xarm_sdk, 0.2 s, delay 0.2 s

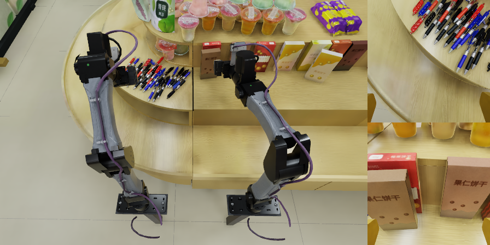R 502 -133 306, 93 10 -34, 11 -99 0, 93. L 364 293 352, 56 9 -83, 17 -99 0, 92. Camera -162 34 944, 51 3 -86, 1 -100 -2
right.set_servo_cartesian([502.0, -133.5, 305.7, 179.7, -70.0, 6.5])
right.set_gripper_position(847)
left.set_servo_cartesian([364.4, 292.8, 351.6, 179.9, -34.3, 9.7])
left.set_gripper_position(843)

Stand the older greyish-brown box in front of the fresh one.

right.set_servo_cartesian([498.2, -79.8, 279.3, 178.5, -76.2, 8.4])
right.set_gripper_position(850)
left.set_gripper_position(850)
